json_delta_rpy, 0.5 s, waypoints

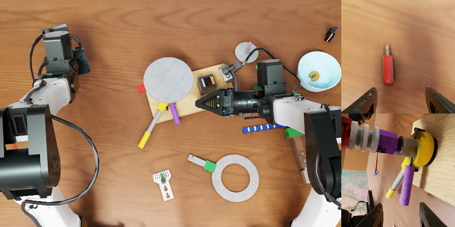R 349 -42 80, 7 94 -33, 27 -34 -90, 31. L 495 319 66, 69 18 -70, 27 -96 1, 44. Camera 35 35 898, 33 1 -94, 1 -100 0

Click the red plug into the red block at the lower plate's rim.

{"right": {"position": {"x": -0.1, "y": 0.0, "z": 0.3}, "rotation": {"roll": -0.3, "pitch": -0.1, "yaw": -0.1}, "grip": 0.32}, "left": {"position": {"x": -3.6, "y": 14.5, "z": -11.6}, "rotation": {"roll": 0.0, "pitch": 0.4, "yaw": 4.5}}}
